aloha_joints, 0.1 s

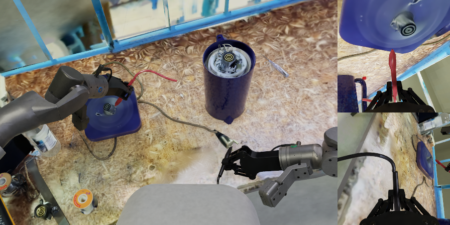R joints 95 65 -121 -108 1 -34 8, 356 -53 55, 8 90 -43, 43 36 83, 11. L joints -115 61 116 -100 91 -44 2, 551 225 121, 59 -28 -75, 61 77 18, 10. Camera -4 -9 845, 54 13 -83, 9 -99 -9
[-2.014, 1.059, 2.022, -1.741, 1.590, -0.769, 0.037, 0.13, 1.655, 1.140, -2.120, -1.878, 0.026, -0.598, 0.143, 0.15]

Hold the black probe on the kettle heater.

[-2.006, 1.081, 2.023, -1.711, 1.600, -0.758, 0.011, 0.00, 1.655, 1.140, -2.120, -1.878, 0.026, -0.598, 0.143, 0.00]
